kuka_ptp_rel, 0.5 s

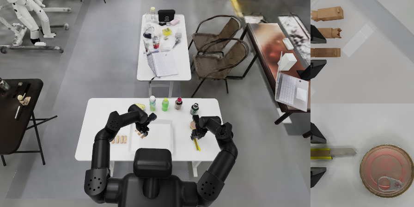R joints -82 -38 123 -62 -120 50 -13, 461 -323 22, 1 1 -100, 18 -98 0, 41. L joints -82 11 -117 -58 107 60 8, 471 92 47, 1 0 -100, -68 -73 0, 30. Camera -91 -18 1378, 54 2 -84, 4 -100 0

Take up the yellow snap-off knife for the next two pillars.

R: PTP_REL {A1 0.81, A2 0.80, A3 0.08, A4 1.31, A5 0.42, A6 -0.29, A7 0.79}
R: GRIP(41.9)
L: PTP_REL {A1 2.45, A2 -1.81, A3 -1.18, A4 3.46, A5 -2.07, A6 -1.75, A7 -2.40}
L: GRIP(29.5)
